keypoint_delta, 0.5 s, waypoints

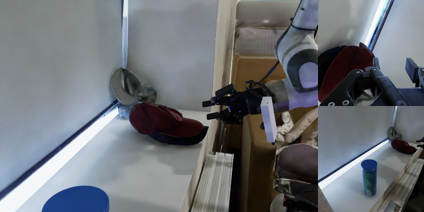R 150 253 761, -92 30 25, -36 -89 -28, 44. Camera 420, 0 30 95, 100 0 0

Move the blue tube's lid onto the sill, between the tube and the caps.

R465463465510528479497526446
